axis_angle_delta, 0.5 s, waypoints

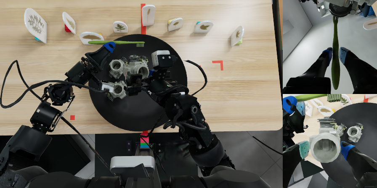R 281 17 238, 56 53 -63, 17 -82 -54, 59. L 358 84 269, 66 -75 7, 31 18 -93, 14. Camera 146 1 850, 12 1 -99, -2 -100 -1

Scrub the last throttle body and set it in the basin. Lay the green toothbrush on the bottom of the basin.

right position: 0.0 0.0 0.1; rotation: 0.65 -0.60 -0.47 0.3; gripper: 1.8
left position: -1.3 0.1 -1.3; rotation: -0.13 0.61 -0.78 0.7; gripper: 0.0
